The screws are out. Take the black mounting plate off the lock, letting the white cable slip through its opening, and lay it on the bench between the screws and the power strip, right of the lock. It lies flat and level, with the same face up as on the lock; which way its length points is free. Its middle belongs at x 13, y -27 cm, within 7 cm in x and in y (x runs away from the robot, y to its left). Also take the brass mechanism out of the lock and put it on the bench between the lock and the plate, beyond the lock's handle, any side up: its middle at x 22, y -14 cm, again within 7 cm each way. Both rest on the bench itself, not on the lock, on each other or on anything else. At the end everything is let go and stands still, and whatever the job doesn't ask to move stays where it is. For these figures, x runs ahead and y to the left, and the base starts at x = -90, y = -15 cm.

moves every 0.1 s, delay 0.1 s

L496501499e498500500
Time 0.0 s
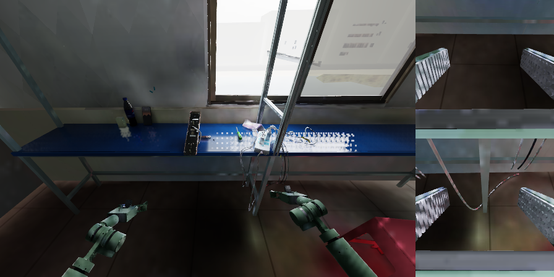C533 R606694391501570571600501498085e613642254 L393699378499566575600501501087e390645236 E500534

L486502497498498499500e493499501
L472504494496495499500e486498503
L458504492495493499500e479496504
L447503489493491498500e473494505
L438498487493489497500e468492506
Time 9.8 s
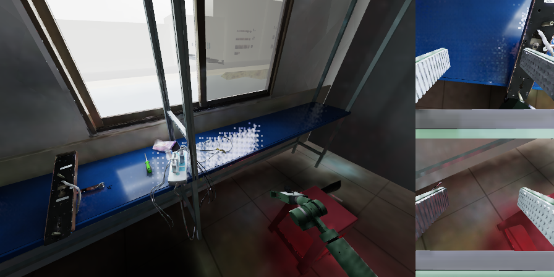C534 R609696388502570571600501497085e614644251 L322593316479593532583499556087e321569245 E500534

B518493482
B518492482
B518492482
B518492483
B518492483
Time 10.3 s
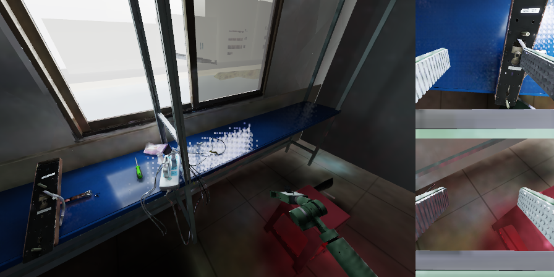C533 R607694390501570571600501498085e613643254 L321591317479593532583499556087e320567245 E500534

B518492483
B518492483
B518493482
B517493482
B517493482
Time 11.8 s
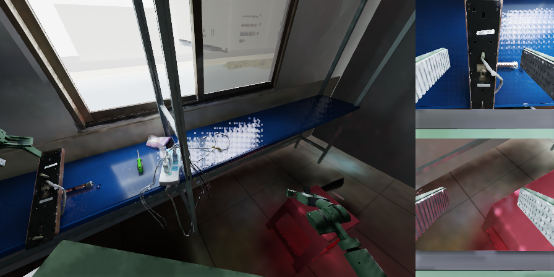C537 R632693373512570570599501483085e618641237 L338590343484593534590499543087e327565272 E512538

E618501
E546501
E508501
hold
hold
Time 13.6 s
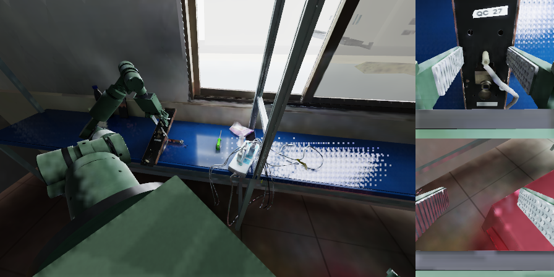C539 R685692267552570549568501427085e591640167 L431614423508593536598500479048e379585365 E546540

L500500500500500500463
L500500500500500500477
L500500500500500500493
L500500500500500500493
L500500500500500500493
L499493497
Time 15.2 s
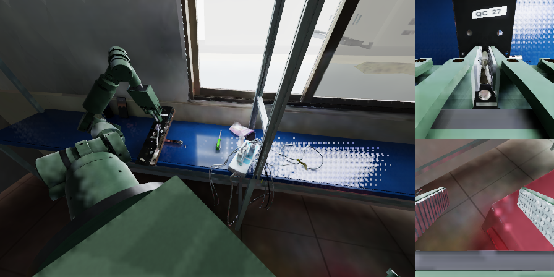C539 R685692267552570549568501427085e591640167 L432602414508593535598500479009e380576368 E546540

L504490490
L503490489
L503490488
L505487484
L506483480
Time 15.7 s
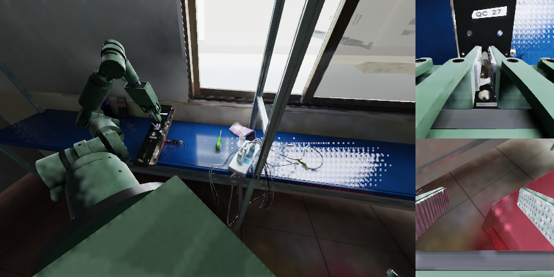C539 R685692267552570549568501427085e591640167 L434597407508593535598500479009e380570369 E546540

L506481478
L506481478
L505481478
L505481478
L506481479
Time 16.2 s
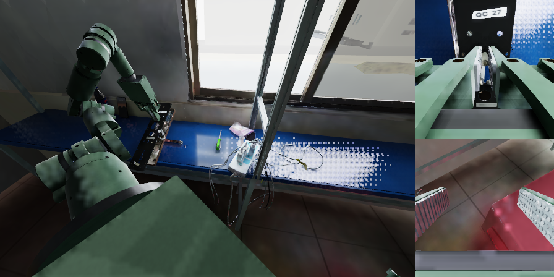C539 R685692267552570549568501427085e591640167 L437587395508593535598500479009e379557369 E546540

L507482479
L508481479
L510479479499500500492
L513477479497500501492
L515475479496500501492
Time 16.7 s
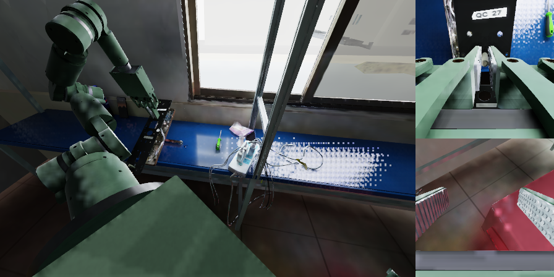C539 R685692267552570549568501427085e591640167 L443577383508594534598500479009e378541365 E546540

L509486489
L502497498
hold
hold
L502500500e501498500
L509501501497501500492e505495501
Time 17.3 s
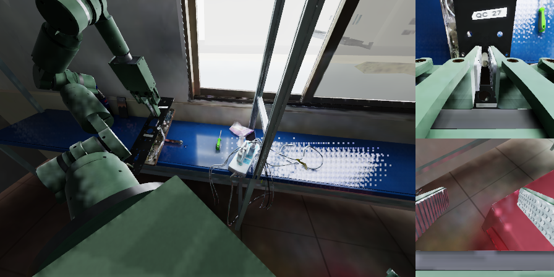C539 R685692267552570549568501427085e591640167 L446572379507595531598500479009e380530362 E546540

L517504503493501500492e510491503
L525508507490501501492e515487505
L532511511488501501492e522485508
L537516516487500500492e527486511
L541523523487499500492e532487513
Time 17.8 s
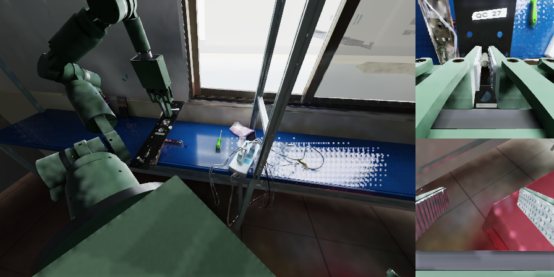C539 R685692267552570549568501427085e591640167 L459576383508599515597495477009e388525364 E546540

L543531531488498501492e539490516
L543539538491497501492e544495518
L540548543493497501492e546500519
L535555545495498502492e548506519
L529560546497498503492e548512519
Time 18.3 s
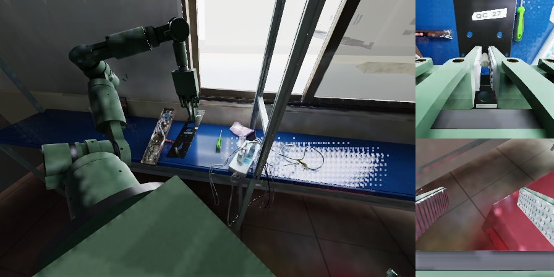C539 R685692267552570549568501427085e591640167 L482595403509600498598491481009e409522373 E546540

L522562544499498504492e546517517
L515561540501499504492e541521514
L510556535502500504492e534522511
L506547528502501504492e528520508
L503536519502501503492e520516505
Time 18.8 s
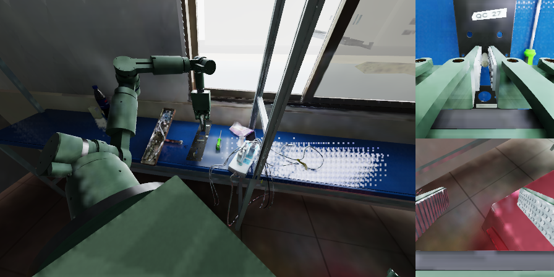C539 R685692267552570549568501427085e591640167 L492625425503600499598497483009e430530381 E546540

L501521510e510509503
L500508503e504503501
hold
hold
hold
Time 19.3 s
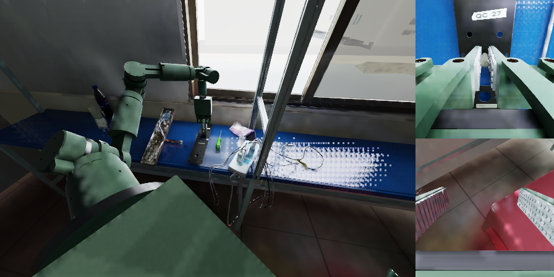C539 R685692267552570549568501427085e591640167 L492633429501600501598499482009e435535382 E546540

hold
L500506500e500503501
L500518500e500508503
L499521500e500508503
L499511500e500504501
L499503500
hold
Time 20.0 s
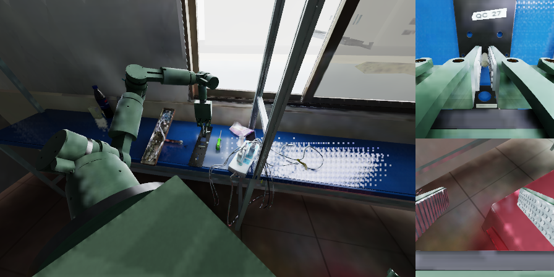C539 R685692267552570549568501427085e591640167 L492639429501600501598499482009e435537383 E546540

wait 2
L500500500500500500522
L500500500500500500522
L500500500500500500520
L500500500500500500506
hold
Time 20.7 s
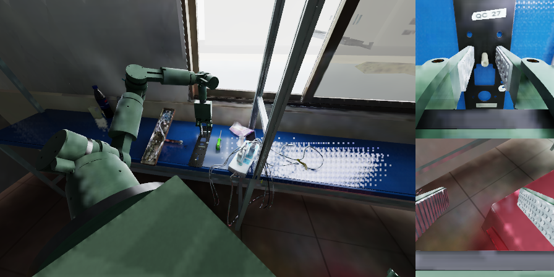C539 R685692267552570549568501427085e591640167 L492639429501600501598499482029e435537383 E546540

hold
hold
L499480499500500500515
L498460499500500500515
L487460497502507500519
L475467493503513501511
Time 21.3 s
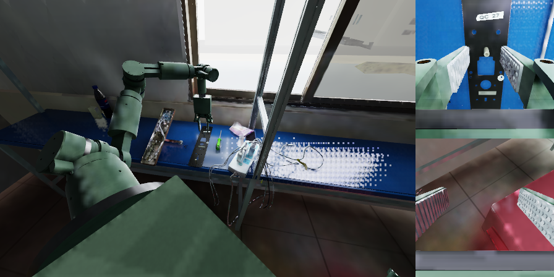C539 R685692267552570549568501427085e591640167 L491629429500600501598500480044e432533382 E546540

L468471491503514502515
L466473491503514502511
L465474490503515502516
L465474490504515502511
L465473490504515501515
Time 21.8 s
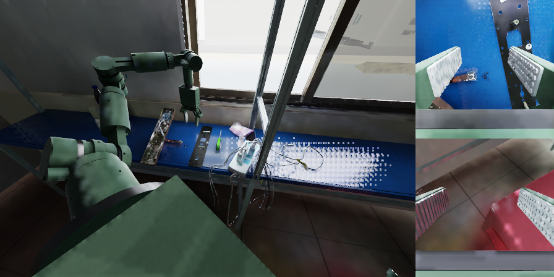C539 R685692267552570549568501427085e591640167 L472614423497600507589506454065e413530378 E546540

L466473490503515501510
L466473490503515501515
L466474490504515501511
L481485495503508501508
L497496499
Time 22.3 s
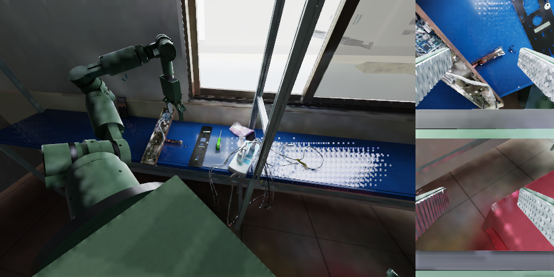C539 R684692267552570549568501427085e591640167 L454601418496599514573512433083e395535374 E546540

hold
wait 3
L500501499499502500500e499502500
L499505497499506499500e496508501
L498509495499511499500e491516501
L497512492500516499500e489523501
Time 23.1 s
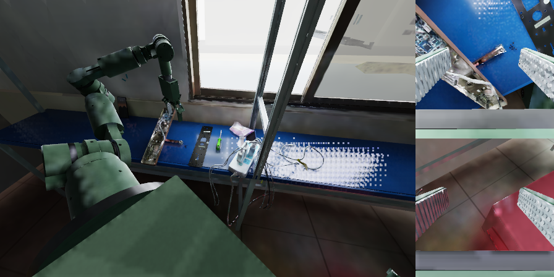C539 R685692267552570549568501427085e591640167 L454602417498599514568512428084e392539374 E546540

L494515490500519499500e485529499
L492516490501522499500e483534497
L489516490502523499500e481537494
L484516490503523499500e479539490
L480515490505523499500e477540485
